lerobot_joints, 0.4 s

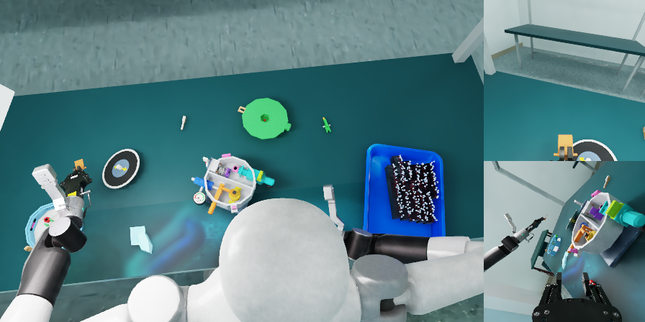R joints 38 78 -102 -126 102 -19 24, 238 -55 154, 43 89 -15, 36 -33 -88, 34. L joints -76 106 106 -110 -96 -5 12, 429 536 207, 88 17 -44, 23 -97 9, 4. Camera 8 51 1260, 36 -2 -93, -9 -100 -1
{"right_j1.pos": 38.0, "right_j2.pos": 78.2, "right_j3.pos": -101.9, "right_j4.pos": -126.0, "right_j5.pos": 102.3, "right_j6.pos": -19.2, "right_j7.pos": 24.5, "right_grip.pos": 48, "left_j1.pos": -76.3, "left_j2.pos": 106.4, "left_j3.pos": 106.0, "left_j4.pos": -109.5, "left_j5.pos": -96.0, "left_j6.pos": -5.4, "left_j7.pos": 12.3, "left_grip.pos": 6}

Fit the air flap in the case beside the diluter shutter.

{"right_j1.pos": 38.0, "right_j2.pos": 78.3, "right_j3.pos": -102.1, "right_j4.pos": -126.1, "right_j5.pos": 102.2, "right_j6.pos": -19.3, "right_j7.pos": 24.5, "right_grip.pos": 49, "left_j1.pos": -74.8, "left_j2.pos": 110.9, "left_j3.pos": 98.6, "left_j4.pos": -108.0, "left_j5.pos": -92.4, "left_j6.pos": 1.7, "left_j7.pos": -4.7, "left_grip.pos": 0}
